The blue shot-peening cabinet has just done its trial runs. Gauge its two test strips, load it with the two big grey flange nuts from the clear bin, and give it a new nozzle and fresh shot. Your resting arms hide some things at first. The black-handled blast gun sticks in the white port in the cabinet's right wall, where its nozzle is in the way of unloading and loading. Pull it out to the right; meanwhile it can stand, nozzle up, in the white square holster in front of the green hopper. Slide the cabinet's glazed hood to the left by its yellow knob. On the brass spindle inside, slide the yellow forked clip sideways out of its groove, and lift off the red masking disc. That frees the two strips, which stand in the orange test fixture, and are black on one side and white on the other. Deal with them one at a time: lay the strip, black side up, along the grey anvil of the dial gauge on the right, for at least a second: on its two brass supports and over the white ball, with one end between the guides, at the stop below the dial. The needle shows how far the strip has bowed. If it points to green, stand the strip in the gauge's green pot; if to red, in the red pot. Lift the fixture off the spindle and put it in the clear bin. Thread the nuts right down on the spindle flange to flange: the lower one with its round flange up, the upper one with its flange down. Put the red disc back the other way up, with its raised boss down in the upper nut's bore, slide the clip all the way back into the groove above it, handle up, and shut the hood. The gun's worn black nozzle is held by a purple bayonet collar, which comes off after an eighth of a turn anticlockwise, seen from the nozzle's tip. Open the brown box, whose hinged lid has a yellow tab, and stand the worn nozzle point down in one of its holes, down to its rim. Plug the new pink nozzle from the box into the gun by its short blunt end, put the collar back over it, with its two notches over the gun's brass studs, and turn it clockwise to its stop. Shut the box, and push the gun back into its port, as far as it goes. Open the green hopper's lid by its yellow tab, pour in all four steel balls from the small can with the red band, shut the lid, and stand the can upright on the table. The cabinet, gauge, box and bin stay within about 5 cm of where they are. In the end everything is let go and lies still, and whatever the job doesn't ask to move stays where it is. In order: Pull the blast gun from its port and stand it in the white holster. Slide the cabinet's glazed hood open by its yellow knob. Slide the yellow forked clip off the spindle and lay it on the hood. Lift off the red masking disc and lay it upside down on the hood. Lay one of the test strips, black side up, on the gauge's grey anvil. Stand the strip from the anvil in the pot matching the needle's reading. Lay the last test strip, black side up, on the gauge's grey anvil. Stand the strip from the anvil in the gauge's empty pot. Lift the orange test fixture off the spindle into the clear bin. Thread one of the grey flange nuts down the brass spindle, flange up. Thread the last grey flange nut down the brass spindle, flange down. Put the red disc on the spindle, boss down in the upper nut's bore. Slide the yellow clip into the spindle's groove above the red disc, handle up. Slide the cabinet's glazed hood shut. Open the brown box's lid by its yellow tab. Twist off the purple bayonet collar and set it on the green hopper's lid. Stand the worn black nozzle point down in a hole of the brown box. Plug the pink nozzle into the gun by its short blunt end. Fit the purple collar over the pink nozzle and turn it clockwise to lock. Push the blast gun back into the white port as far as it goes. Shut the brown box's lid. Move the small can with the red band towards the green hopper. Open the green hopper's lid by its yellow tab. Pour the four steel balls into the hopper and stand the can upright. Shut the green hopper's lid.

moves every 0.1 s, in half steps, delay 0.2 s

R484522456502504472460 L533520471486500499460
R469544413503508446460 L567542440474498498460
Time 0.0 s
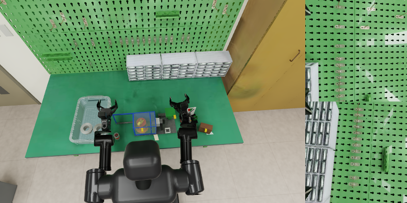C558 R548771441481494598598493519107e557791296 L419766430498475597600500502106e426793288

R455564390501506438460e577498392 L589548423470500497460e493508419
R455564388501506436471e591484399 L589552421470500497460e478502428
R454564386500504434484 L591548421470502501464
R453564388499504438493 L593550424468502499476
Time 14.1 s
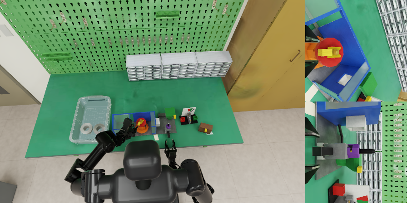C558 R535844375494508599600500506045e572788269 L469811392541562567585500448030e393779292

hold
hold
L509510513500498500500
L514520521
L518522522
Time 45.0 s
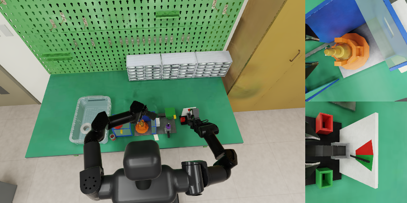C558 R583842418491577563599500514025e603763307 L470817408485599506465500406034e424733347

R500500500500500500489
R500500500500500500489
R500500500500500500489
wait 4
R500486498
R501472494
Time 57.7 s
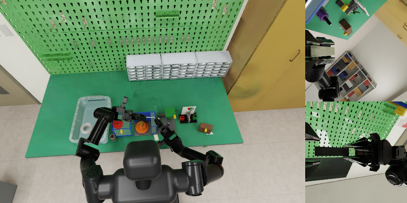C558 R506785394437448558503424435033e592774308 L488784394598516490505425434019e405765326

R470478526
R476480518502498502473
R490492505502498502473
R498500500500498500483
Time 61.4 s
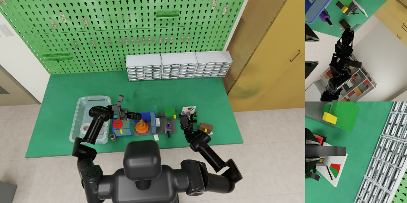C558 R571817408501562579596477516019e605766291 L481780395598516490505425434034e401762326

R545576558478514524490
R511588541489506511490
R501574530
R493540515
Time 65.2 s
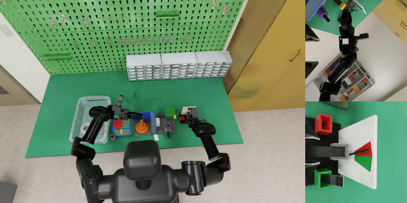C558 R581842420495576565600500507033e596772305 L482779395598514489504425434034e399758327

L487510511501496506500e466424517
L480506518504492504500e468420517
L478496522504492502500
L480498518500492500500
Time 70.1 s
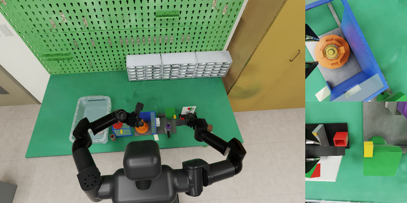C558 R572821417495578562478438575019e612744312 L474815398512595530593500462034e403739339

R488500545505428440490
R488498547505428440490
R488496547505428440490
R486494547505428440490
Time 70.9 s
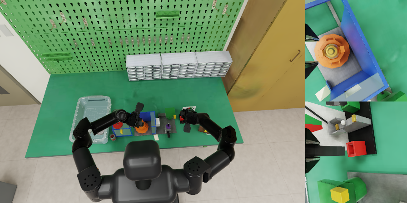C558 R566825431497578562400497499019e603741329 L474815398512595530593500462034e403739339

R502506500
R504496504
R502496502
R502496502
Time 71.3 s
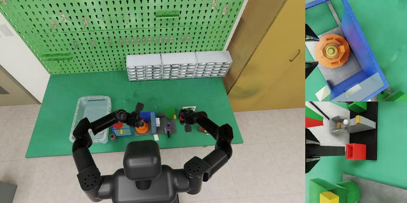C558 R566827432497578562400502493019e601741331 L474815398512595530592500462034e403739339

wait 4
R501508494
R499516488500502502490
R499530486
R501536488
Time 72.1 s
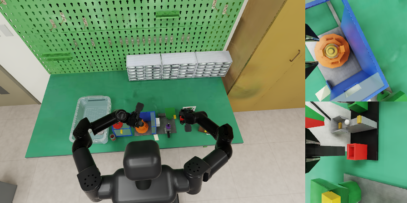C558 R565828431497578563400501494019e601742331 L474815398512595530592500462034e403739339

R501534492
R498522496
R498518496
R498518498
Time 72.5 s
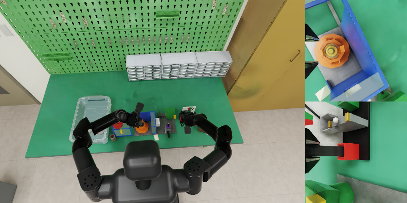C558 R566833430497578562400501494019e600744331 L474815398512595530592500462034e403739339

R498520496
R498520496
R498520496
R499520494
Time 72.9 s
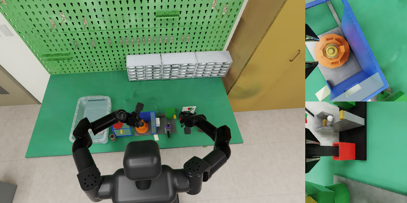C558 R566835430497578563400501494019e599745331 L474815398512595530592500462034e403739339

R498514496
R498508496500498500516
R498504498500498500516
R500504498500500500513
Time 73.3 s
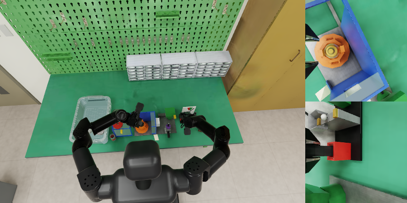C558 R566838430497578563400501494020e599746331 L474815398512595530592500462034e403739339

R500504498
R500504496
R500504498
hold
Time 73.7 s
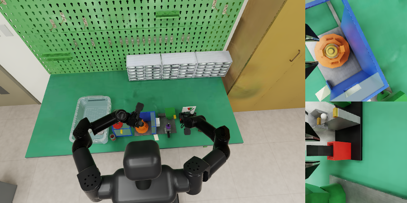C558 R566838430497578563400501494033e599746331 L474815398512595530592500462034e403739339

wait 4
L502520500500486500500
L506542499500472500500
L507536491498482500500
L505532490498490500500
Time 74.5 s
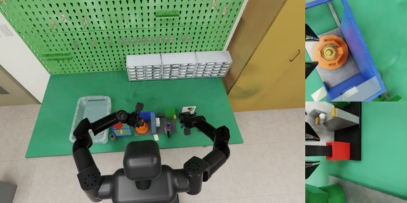C558 R566838430497578563400501494033e599746331 L474818399509594532596500472034e404741339

L502532498500488502500
L500536496500488502500
L500526496498492500500
L496520498
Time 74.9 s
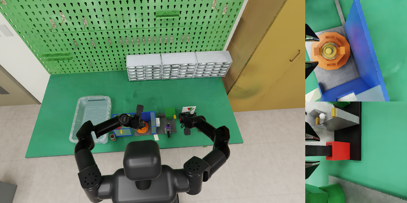C558 R566838430497578563400501494033e599746331 L476824398507594532598500479034e405746338

L498518500
L498520500
L498518498
L496518500
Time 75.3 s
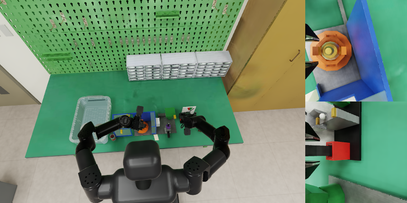C558 R566838430497578563400501494033e599746331 L476828398507595532598500481034e406748337

L496518500
L496514500
L498508500500500502473
L498502500500500502473
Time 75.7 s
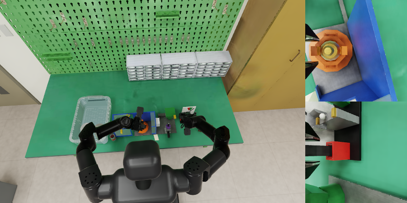C558 R566838430497578563400501494033e599746331 L476831398507595531598500481034e407749337

L498502500500500500482
L496502500500500500491
L496502500500500500491
L498500500500500502491
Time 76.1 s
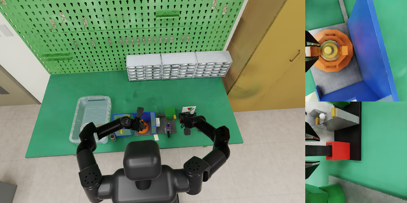C558 R566838430497578563400501494033e599746331 L476831398506595531598500480016e407749337

hold
hold
hold
hold
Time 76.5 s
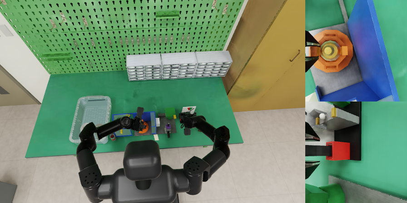C558 R566838430497578563400501494033e601745329 L476831398506595531598500480016e407748337

R494462471499512510500 L498490500
R491426445498524520500 L498480500
R480420450499548540500 L500460500
R469434461497568556500 L502446500
R459444460495572562500 L502440502
R459446458495572562500 L502440502
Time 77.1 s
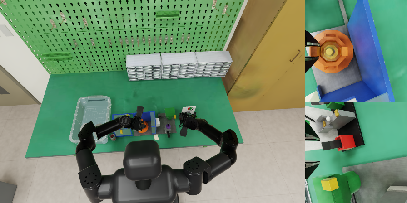C558 R561824421497578563408474528033e607743322 L475825397505595531598501481016e406746338

R457446460495572560500 L502438504
R455448458493572560500 L502438504
R468468473497540536500 L501436506
R481492488499508510500 L501436506
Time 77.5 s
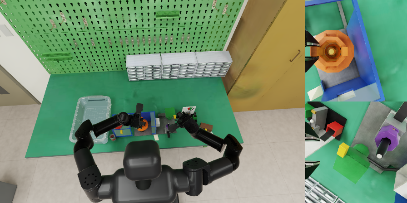C558 R554812414497578562456443570033e610745316 L475814397505595530598501480016e404742338

L501458508
L503482506
L502494502
L502494502
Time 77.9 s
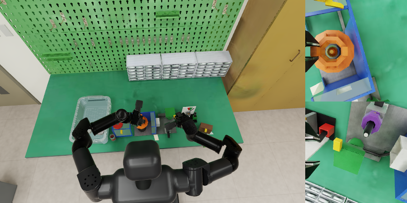C558 R552811413496578562461442571033e609747315 L475807397505595531598501480016e403739339

L502494502
L502494502
L502496502
L502496502
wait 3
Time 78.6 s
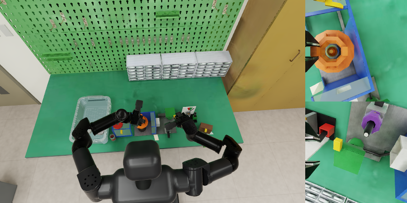C558 R552811413496578562461442571033e611746314 L475806398506595531598501480016e403738339

hold
R504478482499512536500 L501480490
R507456466498524570500 L502460482
R525446460498530574500 L503430490
R522452454496530574500 L502410500
R522454454496530576500 L485394511504498498490e482426502
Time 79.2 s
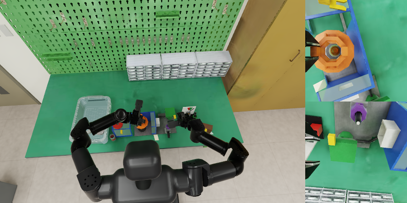C558 R551803408473572564498433574033e616738307 L476799395505595530598501481016e401734339

R524456454496530576500 L469390515e474414496
R530460456494530574500 L421432529508494503490
R530464454494530574500 L388478537508490501490
R528468454494530574500 L373504535504488500490
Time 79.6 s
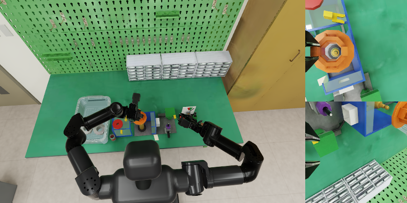C558 R553790400450548572550449570033e622722297 L469780397506594533598500482016e395724337

R524468454494530576500 L375502533504490500490e445482457
R517488469494518542500 L377500536506488501490e451482458
R511510487495504508500 L370500537506488501490
R504502498 L375504533504488500490
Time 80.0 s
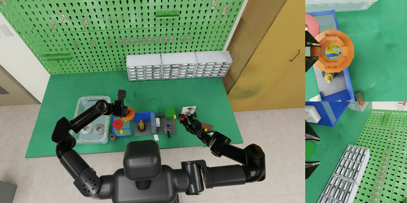C558 R556782392446525580579482559033e622715295 L444780405504593537599500489016e385721329

R504500500 L373502535506488501490
L377500536506488499490
L375500533504488498490
L375500533504488500490
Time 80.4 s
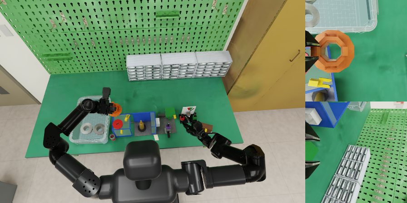C558 R557783392446525580579482559033e623715294 L419781412501591541600500496016e379719323

L373498533506488501490
L381514532504488498490
L385532528500488498490
L426578516494492499490
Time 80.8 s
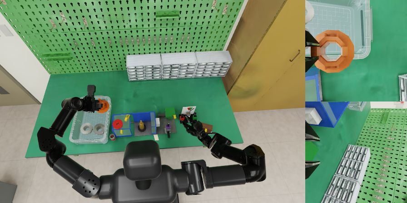C558 R557783392446525580579482559033e623715294 L394782419499590544600500503016e377719321

L466614503488496501490
L493636493482500500490
L495636494482498500490
L497636494484498499490
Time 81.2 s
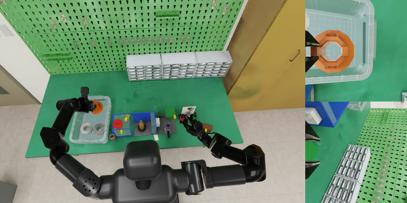C558 R557783392446526580579482559033e622715294 L385800422498592539600499506016e382724326

L495636492484500501490
L493620489488500501490
L495602492492498501490
L491566491
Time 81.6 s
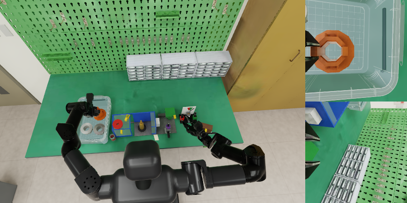C558 R557783392446526580579482559033e622715294 L385825422500595531600498505016e393733334

L493536491
L492514495
L496506496
L498504496500500502521
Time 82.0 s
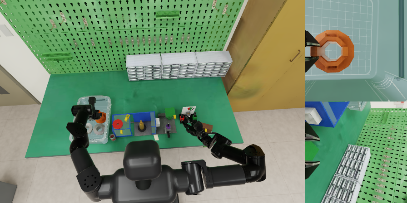C558 R557783392446526580579482559033e622715294 L384833421499596529600499507016e400738338

L498504496500500500521
L498504496500500500516
L496504496500500500505
L498504496
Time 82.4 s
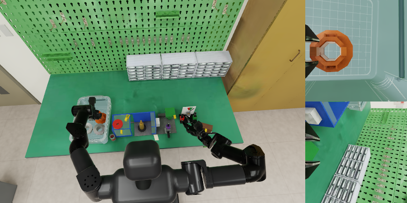C558 R557783392446526580579482559034e622715294 L384833421498595530600500507035e400738337

hold
hold
hold
hold
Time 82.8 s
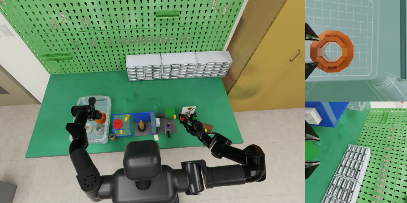C558 R557783392446526580579482559034e622715294 L384834421499596530600499506036e399738337

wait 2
L498450500
L498402500
L486416495510480505540
L485460487511472507540
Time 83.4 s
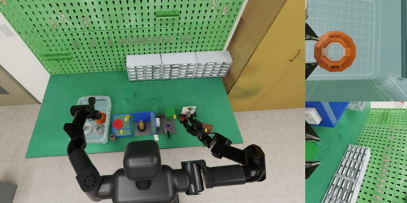C558 R557783392446526580579482559034e622715294 L383826419498596528600500507036e393736333

L476488458515458507540
L464508447523440512540
L458532428525430514529
L465548421523430514515
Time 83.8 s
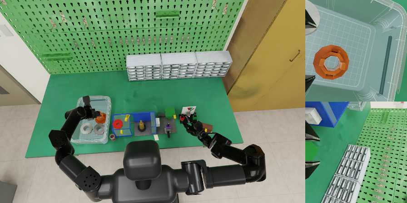C558 R557783392446526580579482559034e622715294 L376819415478590538591505542090e380736320

L468548423523430514500
L474562434519440512500
L479578446515452509500
L493554467506476504500
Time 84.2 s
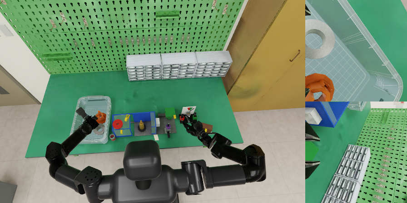C558 R557783392446526580579482559034e622715294 L366827401449579534557502582106e374745308

L501526484
hold
hold
hold
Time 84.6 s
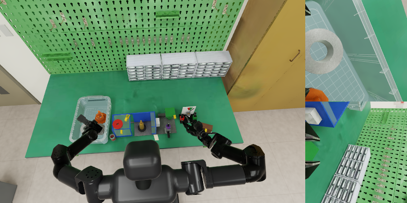C558 R557783392446526580579482559034e622715294 L366834397444577530548500588106e376751308

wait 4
L485520509500502500500
L475538516500506500500
L477532506
L482528504
L483528509500502500500
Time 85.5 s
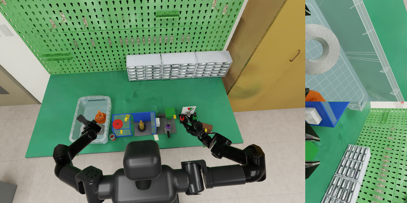C558 R557783392446526580579482559034e623715294 L362839400444577532550500586106e378752309

L483528507
L486522503498502500500
L490516501
L490514501
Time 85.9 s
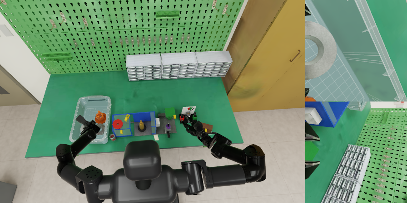C558 R557783392446526580579482559034e623715294 L359843402445577533552500586106e380754311

L492514503
L494514503
L494512503
L494512501
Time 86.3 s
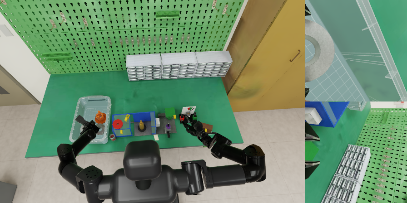C558 R557783392446526580579482559034e623715294 L357846403445577533552500586106e382755312

L496508500500500500478
L498504500500500500478
L500502498500500500483
L502502498500500500485
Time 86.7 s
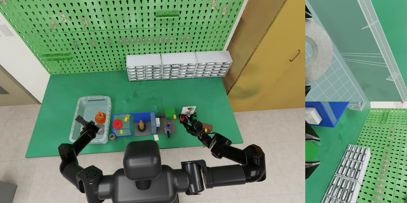C558 R557783392446526580579482559034e623715294 L356847403445576533552500586099e383756313

L502502498500500500485
L502502498498500500485
hold
hold
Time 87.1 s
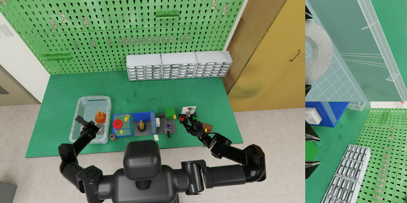C558 R557783392446526580579482559034e623715294 L356847403445576533552500586100e383756313

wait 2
L500474500
L500448500
L495400508
L497370510504502500490
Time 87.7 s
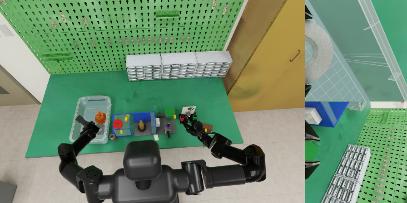C558 R557783392446526580579482559034e623715294 L357844402445577531552502585100e380752311

L497358516506524499490
L499360514506544499490
L491366509506564501490
L495374512506580501490
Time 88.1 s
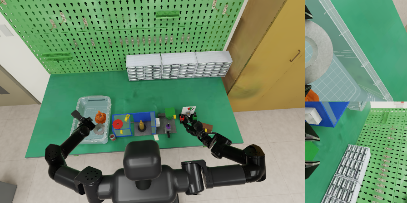C558 R557783392446526580579482559034e623715294 L357820402452578540566502575100e370740303

L517388508504574500490
L545396510504566500490
L589434516504540500490
L607464517506514501490
